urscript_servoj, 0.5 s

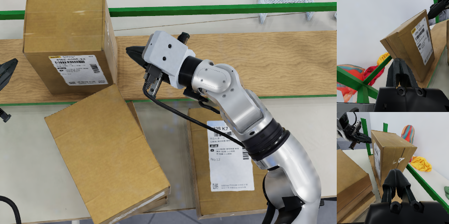R joints -79 -33 37 19 43 27 32, 402 56 218, 42 87 -26, 91 -38 18, 0. L joints -41 64 -6 42 -36 -27 -56, 384 258 201, 79 -61 -3, -54 -66 -53, 0. Camera 79 -10 912, 30 0 -95, 2 -100 0
servoj([-1.3725, -0.5707, 0.6424, 0.3349, 0.7456, 0.4793, 0.5603]) # right
rq_move(255) # right
servoj([-0.7135, 1.1173, -0.1069, 0.7353, -0.6324, -0.4697, -0.9772]) # left
rq_move(255) # left

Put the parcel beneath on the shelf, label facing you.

servoj([-0.9037, -0.9350, 0.4591, -0.3426, 0.9324, 0.5069, 0.4872]) # right
servoj([0.1159, 1.1291, 0.2047, 0.1081, -0.8526, -0.7768, -1.0119]) # left
